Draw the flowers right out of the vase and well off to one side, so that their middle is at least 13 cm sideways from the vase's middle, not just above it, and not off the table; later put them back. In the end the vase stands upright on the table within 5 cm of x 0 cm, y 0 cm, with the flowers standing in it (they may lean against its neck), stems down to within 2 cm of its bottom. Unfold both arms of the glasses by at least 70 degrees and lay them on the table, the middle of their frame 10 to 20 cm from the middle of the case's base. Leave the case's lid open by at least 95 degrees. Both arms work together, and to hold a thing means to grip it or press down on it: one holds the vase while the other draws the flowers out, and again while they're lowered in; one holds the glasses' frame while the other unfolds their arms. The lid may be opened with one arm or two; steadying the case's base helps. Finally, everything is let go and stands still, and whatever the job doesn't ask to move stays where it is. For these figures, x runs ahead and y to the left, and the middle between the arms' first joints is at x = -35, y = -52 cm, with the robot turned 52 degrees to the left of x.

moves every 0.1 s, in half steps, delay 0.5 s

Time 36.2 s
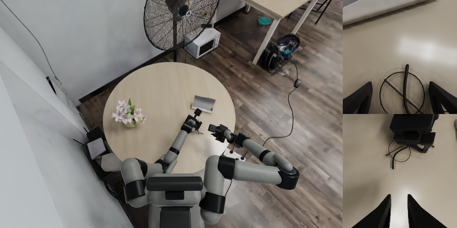C561 R562780370453579540535475590019e607687284 L540802402539577551580500439066e481756306

L496462497501508497495
L502476495503516496495
L494494494503524494495
L498502492504532491495
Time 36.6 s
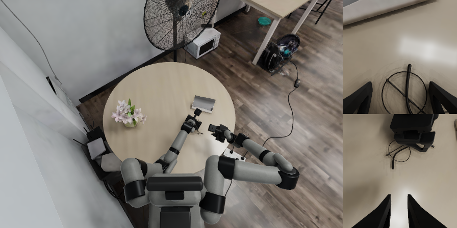C561 R562780370453579540535475590019e607687284 L540802402538577551580500440066e481756306

L494504494506536490495
L494500497506536490495
L492500498506536490495
L492500498508538489495e440486520
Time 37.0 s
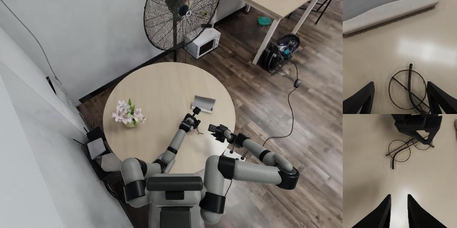C561 R562780370453579540535475590019e607687284 L538796402543575550577499436061e477757307

L487502498506536490495e447484521
L485506497504534491495
L489504497506536490495
L493502495506536490495
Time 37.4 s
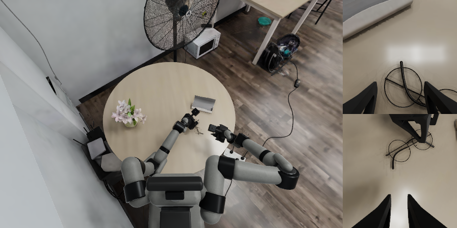C561 R562780370453579540535475590019e607687284 L539796400561569539558496418053e466757308

L492500498504536491495
L492500498505536488495
L493496499506530490495
L496496497502526492495
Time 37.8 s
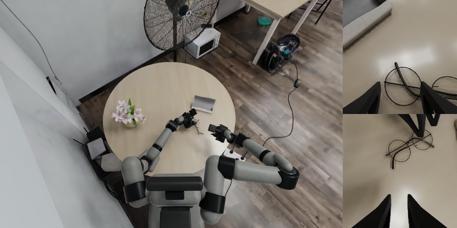C561 R562780370453579540535475590019e607687284 L538796400575561525534497406045e457755312

L503492498502516495495
L504490503501504497495
L504494500500502500495
L503494498500502500495
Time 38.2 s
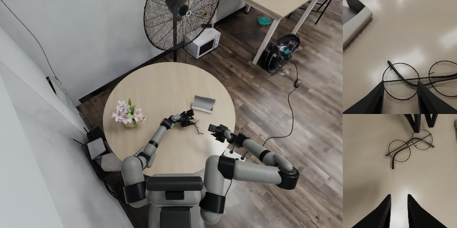C561 R562780370453579540535475590019e607687284 L535797399584554508510499401037e454751316

L503494498500502500495
L502496499500502500495
L500498500500500500495
L502498499500500500495
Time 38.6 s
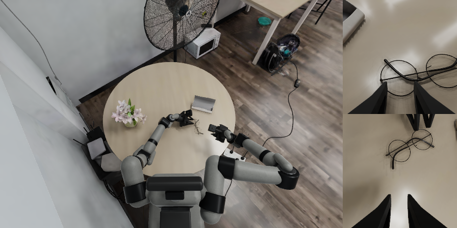C561 R562780370453579540535475590019e607687284 L535798399585552501502499400030e455749318

L500500500500500500495
L500500500500500500495
L500500500500500500495
L500500500500500500495
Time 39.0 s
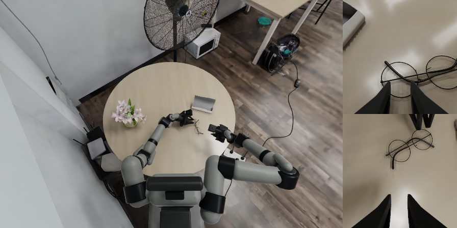C561 R562780370453579540535475590019e607687284 L535797399585552501501500400022e455749319

L500502500500500500495
L500500500500500500495
L500498500500500500495
hold
